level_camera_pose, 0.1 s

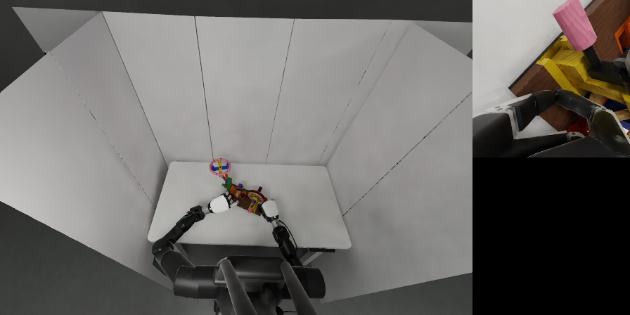R 164 1171 552, -33 84 43, -34 -53 78, 0, tips -4 144 170, -4 162 173, -9 119 109, -35 125 113, -59 129 105. L 3 1051 536, 61 56 56, 75 -63 -19, 30, tips 8 123 181, 8 176 179, 12 121 112, 39 124 115, 64 129 106. Camera 1200, 1 77 64, 100 -1 0
R541793388467584543466447578000t500500500i500500500m500500500r500500500l500500500 L501763384561556556575437481030t500500500i500500500m500500500r500500500l500500500

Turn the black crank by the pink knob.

R541795387468585541466449579000t500499500 L514770382562554556577446466037i500499500
